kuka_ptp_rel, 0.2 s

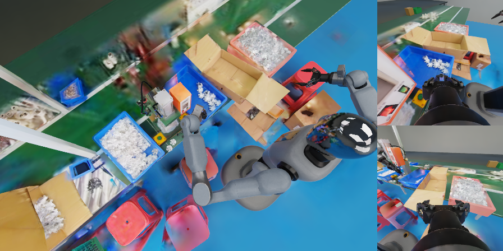R joints -128 52 109 122 50 -34 -51, 300 -457 257, 76 30 -57, 37 -93 -1, 103. L joints -12 -32 40 -91 -42 41 53, 548 146 184, 23 -59 -77, -93 -37 1, 18. Camera 261 526 1373, 22 -19 -96, -65 -76 0

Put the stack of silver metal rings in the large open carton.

L: PTP_REL {A1 -11.68, A2 -5.26, A3 15.55, A4 -2.65, A5 -17.18, A6 -0.12, A7 -16.78}
L: GRIP(0.0)
